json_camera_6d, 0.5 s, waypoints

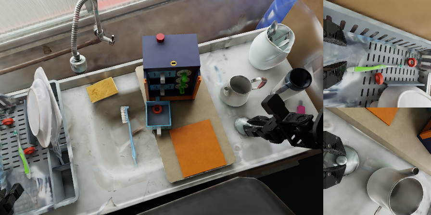R 319 65 873, -32 -1 95, 72 -65 24, 20. L -494 267 769, -26 -18 95, 89 -42 16, 33. Camera 874, 0 -35 -94
{"right": {"position": [0.319, 0.065, 0.873], "rotation": [-0.611, -0.761, -0.217, 0.723, -0.648, 0.240], "gripper": 0.020}, "left": {"position": [-0.494, 0.267, 0.769], "rotation": [-0.373, -0.888, -0.269, 0.892, -0.423, 0.161], "gripper": 0.033}}

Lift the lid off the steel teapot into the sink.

{"right": {"position": [0.319, 0.065, 0.872], "rotation": [-0.623, -0.751, -0.219, 0.712, -0.660, 0.237], "gripper": 0.040}, "left": {"position": [-0.494, 0.236, 0.786], "rotation": [-0.367, -0.893, -0.262, 0.897, -0.414, 0.156], "gripper": 0.034}}
